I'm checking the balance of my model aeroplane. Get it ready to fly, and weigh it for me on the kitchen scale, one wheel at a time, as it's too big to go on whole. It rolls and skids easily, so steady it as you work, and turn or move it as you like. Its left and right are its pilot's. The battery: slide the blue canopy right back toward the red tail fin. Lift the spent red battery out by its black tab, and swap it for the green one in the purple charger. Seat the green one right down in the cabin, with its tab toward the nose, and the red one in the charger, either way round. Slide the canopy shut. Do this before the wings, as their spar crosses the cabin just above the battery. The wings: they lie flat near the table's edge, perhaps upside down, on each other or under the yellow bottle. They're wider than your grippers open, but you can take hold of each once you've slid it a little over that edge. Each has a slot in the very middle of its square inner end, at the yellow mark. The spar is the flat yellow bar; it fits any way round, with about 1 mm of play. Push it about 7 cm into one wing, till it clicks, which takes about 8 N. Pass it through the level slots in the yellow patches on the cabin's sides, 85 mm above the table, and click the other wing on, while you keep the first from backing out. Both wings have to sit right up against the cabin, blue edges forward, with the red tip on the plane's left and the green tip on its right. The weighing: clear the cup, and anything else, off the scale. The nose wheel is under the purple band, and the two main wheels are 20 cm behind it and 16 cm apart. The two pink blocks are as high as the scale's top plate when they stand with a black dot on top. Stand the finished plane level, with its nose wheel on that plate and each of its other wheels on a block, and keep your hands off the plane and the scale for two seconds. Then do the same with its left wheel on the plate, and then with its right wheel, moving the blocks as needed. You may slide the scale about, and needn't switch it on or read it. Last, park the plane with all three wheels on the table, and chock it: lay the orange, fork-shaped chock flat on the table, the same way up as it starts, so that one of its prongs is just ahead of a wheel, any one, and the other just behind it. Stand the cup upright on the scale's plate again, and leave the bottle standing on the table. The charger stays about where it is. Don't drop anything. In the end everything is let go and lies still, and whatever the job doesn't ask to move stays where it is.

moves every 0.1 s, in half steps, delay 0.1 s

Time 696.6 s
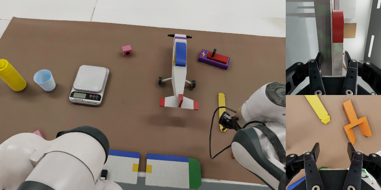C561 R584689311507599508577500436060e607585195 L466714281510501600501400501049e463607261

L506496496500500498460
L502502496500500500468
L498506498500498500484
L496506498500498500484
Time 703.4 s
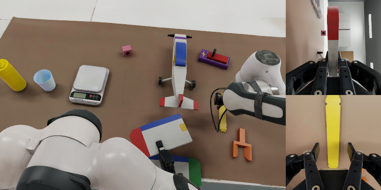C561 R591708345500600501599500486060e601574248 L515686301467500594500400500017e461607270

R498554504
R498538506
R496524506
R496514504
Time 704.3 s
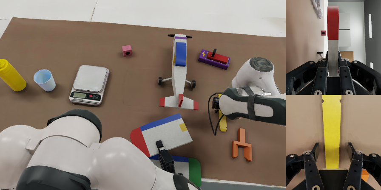C561 R591714345501600500599499487060e600575253 L515686301467500594500400500017e461607270

R496502504500500502460
R496502502498500502460
R498504498498500502470
R498504498498500502471
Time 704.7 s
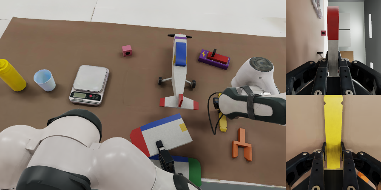C561 R591714346500600501599500486030e600575254 L515686301467500594500400500017e461607270

R500504498498500502471
R500504498
R502504498
R502504498
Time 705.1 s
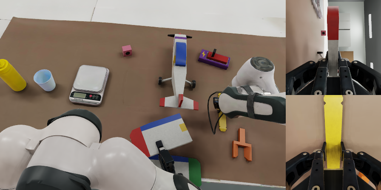C561 R591714346499600501599501486030e600575254 L515686301467500594500400500017e461607270

R502504498
R502504498
R502504498
R502504498
R502504498
R502504498
R502504498
R502504498
R502504498
R502504498
R502504498
R502504498
R502504498
R502504498
R502480498
R502456498
R493440488498508498490
R486422479500518500490
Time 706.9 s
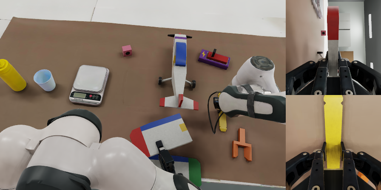C561 R591713346499600499599501486030e600575252 L515686301467500594500400500017e461607270

R475414466504542500490
R468410454504562498490
R468412448506580498490
R472420444506588498490
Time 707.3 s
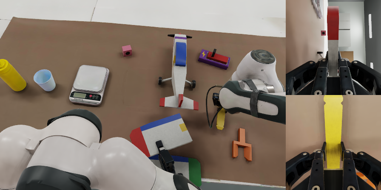C561 R586704343499600497593500462030e601574246 L515686301467500594500400500017e461607270

R479428441506592498490
R481432441506594498490
R481432441506592498490
R482432443506590498490
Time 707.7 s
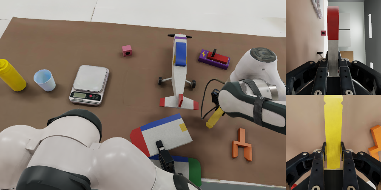C561 R581697337499600497567499425030e601574236 L515686301467500594500400500017e461607270

R481430441506576498490
R481430441506564498490
R474444446508542497490
R468460452508526497490
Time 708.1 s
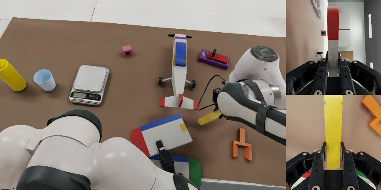C561 R575690331498600497540498408030e600574228 L515686301466500594500400500017e461607270

R467474458508516495490
R467482462506512496490
R480484471506508496490
R492484477506508498490
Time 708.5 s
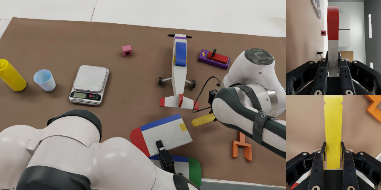C561 R569689328499600498536498407030e600575224 L515686301466500594500400500017e461607270

R503482482506508498490
R507482483506508498490
R507482483506506498490
R507482483506506498490
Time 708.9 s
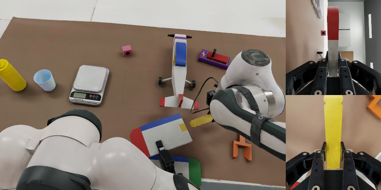C561 R569689327499600498535498406030e600575223 L515686301466500594500400500017e461607270

R507482485506506498490
R505482488506504498490
R504484494506502500490
R504490498
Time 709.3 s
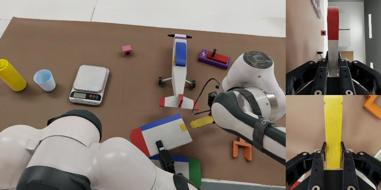C561 R569687325499600499533500406030e600576220 L515686301467500594500400500017e461607270

R502496502
R502500504
R500504506
R500504506
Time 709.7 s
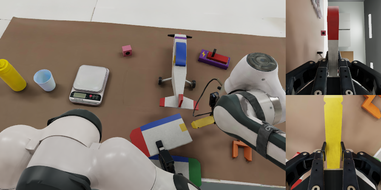C561 R570686325499600501533501405030e601576217 L515686301467500594500400500017e461607270

R500504506
R500504506
R500504506
R500504506
R500504506
R500502506
R501502508
R499498508
R501498508
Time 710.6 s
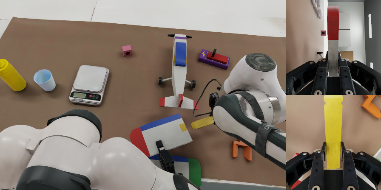C561 R569687325499600500533500405030e601576218 L515686301467500594500400500017e461607270

R500496506
R502498504
hold
hold
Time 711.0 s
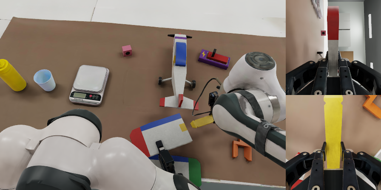C561 R569687326499600500533501406030e601576219 L515686301467500594500400500017e461607270

hold
R494502498
R484506495500498498490
R477506494
R473506492
R473504492
R473502492
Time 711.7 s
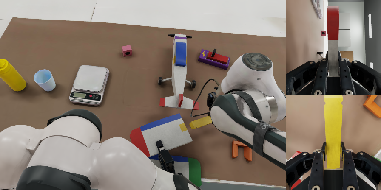C561 R567687325500600500535500406030e601576219 L515686301467500594500400500017e461607270

R475502492
R475502492
R479502494
R482502495
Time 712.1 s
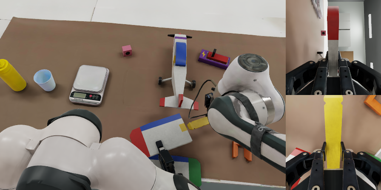C561 R566687324501600500535500406030e600576219 L515686301467500594500400500017e461607270

R486500495
R486500495
R486500495
R488502495
R488502495
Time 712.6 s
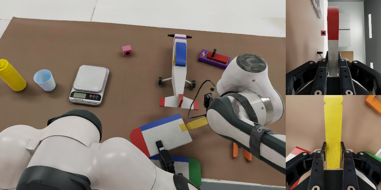C561 R565687324501600501534500406030e600576220 L515686301467500594500400500017e461607270

R492502497
R490500497
R488500497
R486500495
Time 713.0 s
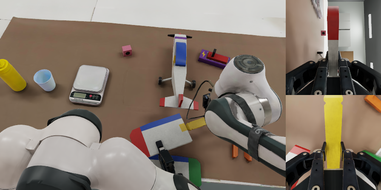C561 R564688324501600501534500406030e600576219 L515686301467500594500400500017e461607270

R484500495
R486500495
R490500497
R494500498
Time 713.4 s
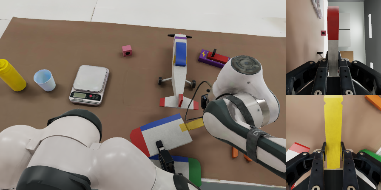C561 R562688323502600501534500406030e600576219 L515686301467500594500400500017e461607270

R494500498
R496500498
R496500498
hold
hold
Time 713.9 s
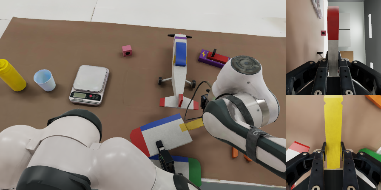C561 R562688323501600501533500406030e600576219 L515686301466500594500400500017e461607270

hold
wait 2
R490500497
R479500494500496500490
R467500489
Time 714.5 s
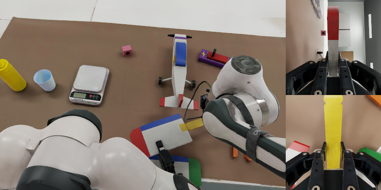C561 R561688323500600500533500406030e600576219 L515686301466500594500400500017e461607270

R461500485
R452500482
R448502480
R446502476
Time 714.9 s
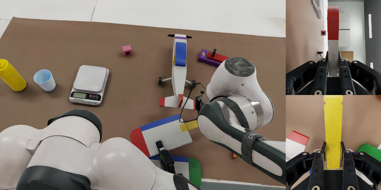C561 R555687321500600501536501407030e599576220 L515686301467500594500400500017e461607270

R446502474
R450502474 L500502504500502500490
R452502474 L501502508498506500490
R462502477 L503502510498508500490
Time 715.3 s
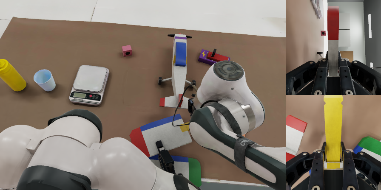C561 R549687319500600501535501406030e599576220 L515686301466499594501400499017e461607270

R466502479 L505500514498510498490
R475500482 L507500512498508498490
R481500485 L507500510498504498490
R483500485 L509500509
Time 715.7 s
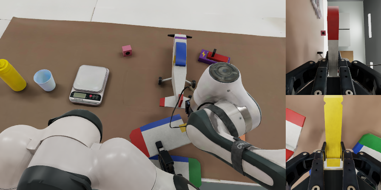C561 R547688318500600501535501406030e599576220 L515687301467499594501400499017e461607270

R483500485 L511498507498500498490
R483500487 L510498505498498498490
R483500487 L512498503498494498490
R483500487 L512500503498498498490
R485500485 L512500505
R485502485 L512502505
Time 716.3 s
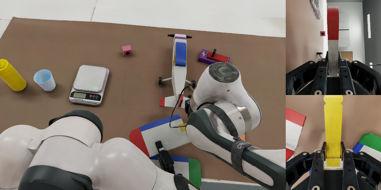C561 R547687318500600501534501406030e599576220 L515686301466498594501400499017e462608270

R485500485 L512500505
R485500485 L512500505
R485500485 L512500505
R485500485 L512500505
R485500485 L512500505
R485500485 L512500505
R485500485 L512500505
R485500485 L512500505
R485500485 L512500505
R485500485 L512500505
R485500485 L512500505
R485500485 L512500505
R491500493 L512500505
R500500500500500500490 L512500505
R500500500500500500526 L512500505
R500500500500500500526 L512500505
R500500500500500500526 L512500505
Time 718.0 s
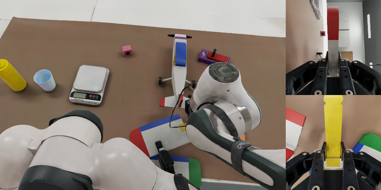C561 R547687318500600501535501406038e599576220 L515686301466498594501400499017e462608270

R502500502500500500519 L510500505
R506500506500502500506 L506502504
R510500505
R510500505
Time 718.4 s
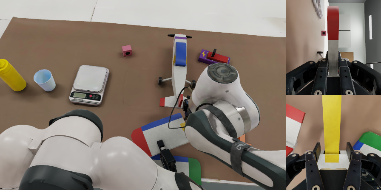C561 R546687317500600501535501406056e599576220 L516687302465500594499400500017e462608270

R510500505
R508500505
R508500505
R506500504
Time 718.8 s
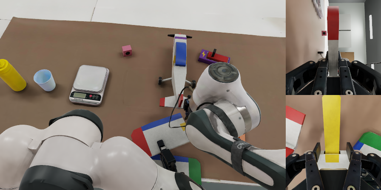C561 R546687318500600501534501406056e599576220 L516687302465501594500400501017e462608270

hold
R502474500
R500448500
R500412504500494498532 L496498502
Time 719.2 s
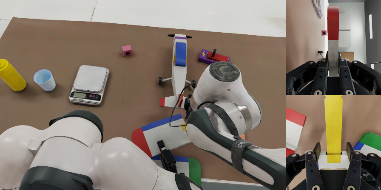C561 R546686319499600501534501406056e599576220 L517687301466500594500400500017e462608270

R504386506502492498532
R509378533502476498531
R513382559504464498518
R518402605504446496506
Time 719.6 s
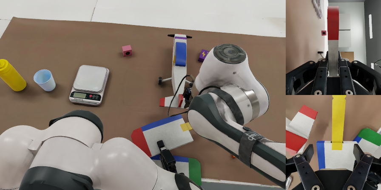C561 R545670322497600501540502409088e599576220 L516687302466500594500400500017e462608270

R517420643502434494500
R511450674499424492500
R505474694495420490500
R502498702493418490500
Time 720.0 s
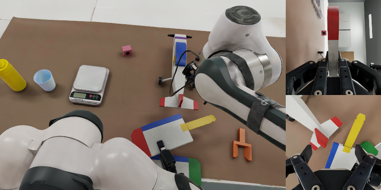C561 R547658343496600504569505428088e598575233 L516687302466500594500400500017e462608270

R500510705493416490500
R499524699495418490500
R499532693497418492500
R498544661497430492500
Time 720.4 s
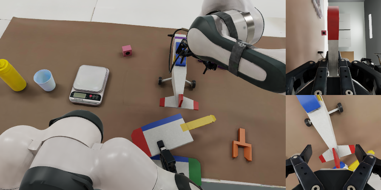C561 R547662372496600501592504461088e593578259 L516687302466500594500400500017e462608270

R500552634499438492500
R501550590499456492500
R500544558499468492500
R500524530502480494500
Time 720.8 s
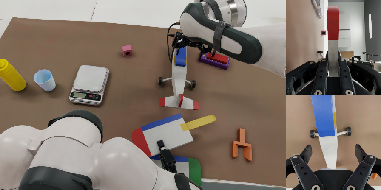C561 R546671388497600499599503484088e590585276 L516686302466500594500400500017e462608270

R503506516504486494500
R505494508504490494500
R504490506504492494500
R504492504504494494500
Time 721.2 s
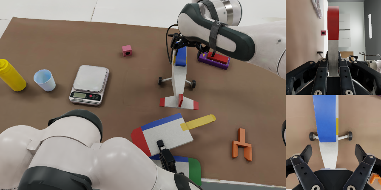C561 R546673390497600498599503487088e589586279 L516686302466500594500400500017e462608270

R506494502504494494500
R502496500502496494500
R500496498
R498496496
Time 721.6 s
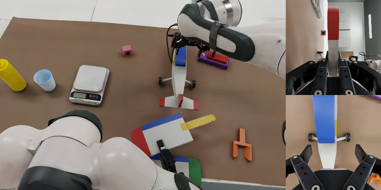C561 R547672390499600500599501490088e589586279 L516686302466500594500400500017e462608270

R498498496
R500500496
hold
hold
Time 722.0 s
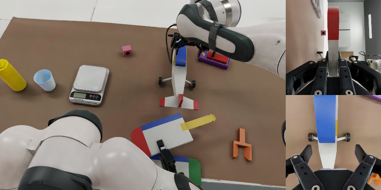C561 R546672390500600500600500490088e589587279 L516686302466500594500400500017e462607270

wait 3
R489506519
R479514536
R475536544
R475558546
